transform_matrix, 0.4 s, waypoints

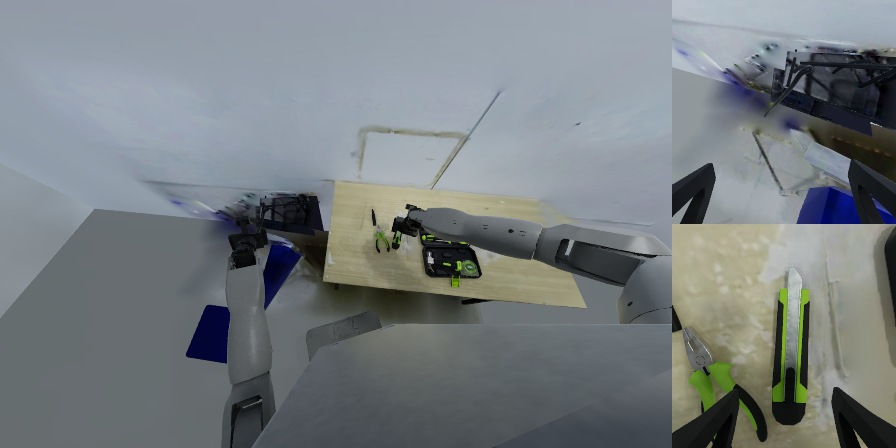R 477 -372 92, 23 -13 -96, -54 -84 -2, 63. L 592 301 187, 77 11 -63, 1 -99 -16, 89. Base. Head -15 62. Camera 172 41 911, 45 -12 -88, -26 -97 0
right matrix: 0.812 -0.536 0.230 0.477 -0.521 -0.844 -0.128 -0.372 0.263 -0.016 -0.965 0.092; gripper: 0.063
left matrix: 0.641 0.014 0.767 0.592 -0.115 -0.987 0.113 0.301 0.759 -0.161 -0.631 0.187; gripper: 0.089
base: 0.000 0.000 0.000
head: -0.264 1.078

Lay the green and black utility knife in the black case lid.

right matrix: 0.805 -0.546 0.232 0.479 -0.527 -0.838 -0.144 -0.380 0.273 -0.006 -0.962 0.077; gripper: 0.065
left matrix: 0.642 0.014 0.767 0.592 -0.114 -0.987 0.113 0.301 0.758 -0.161 -0.632 0.187
